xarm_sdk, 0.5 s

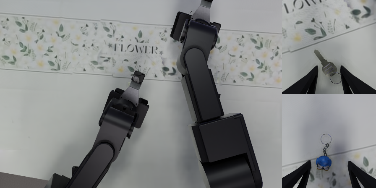R 636 -127 34, 41 -15 -90, -32 -95 1, 68. L 446 48 15, 39 -19 -90, -41 -91 1, 41. Camera 395 41 778, 8 -2 -100, -2 -100 2
right.set_servo_cartesian([636.1, -126.7, 33.8, 179.3, -25.9, -18.1])
right.set_gripper_position(575)
left.set_servo_cartesian([446.4, 47.6, 15.3, 179.2, -25.7, -24.0])
left.set_gripper_position(352)

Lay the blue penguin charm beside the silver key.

right.set_servo_cartesian([636.6, -119.1, 13.2, 179.7, -25.7, -18.5])
right.set_gripper_position(496)
left.set_servo_cartesian([449.3, 85.0, 67.1, 179.6, -26.2, -24.0])
left.set_gripper_position(369)
